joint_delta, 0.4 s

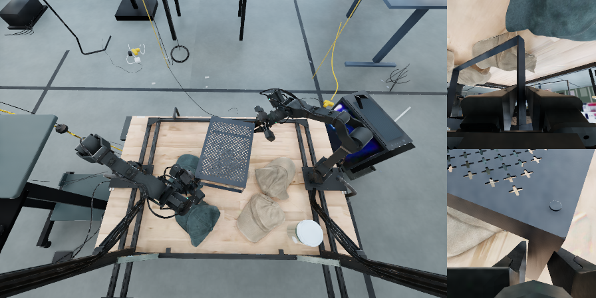R joints -49 94 64 -30 -44 -51, 205 -123 164, -20 75 -63, 97 25 0, 15. L joints -31 87 59 -44 -47 -66, -46 131 163, 55 -55 -63, 72 69 2, 11. Camera -250 15 912, 42 1 -91, 2 -100 0

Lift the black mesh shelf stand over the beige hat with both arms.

R514622608427463381485 L456689675346475278489
